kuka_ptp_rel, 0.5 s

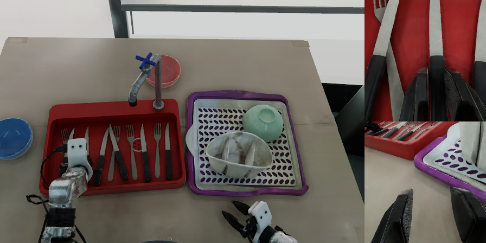R joints 11 -33 -14 -11 29 16 54, 249 -180 52, 68 67 -29, 65 -74 -17, 39. L joints -45 33 -1 21 -40 62 18, 410 230 19, 68 8 -73, 12 -99 0, 16. Camera 12 2 885, 52 -6 -85, -3 -100 6

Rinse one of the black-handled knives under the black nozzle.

R: PTP_REL {A1 2.67, A2 -1.94, A3 -1.33, A4 -10.37, A5 -6.65, A6 -3.66, A7 -5.22}
R: GRIP(38.0)
L: PTP_REL {A1 2.17, A2 4.99, A3 10.05, A4 -2.24, A5 -10.36, A6 3.26, A7 -12.19}
L: GRIP(0.0)
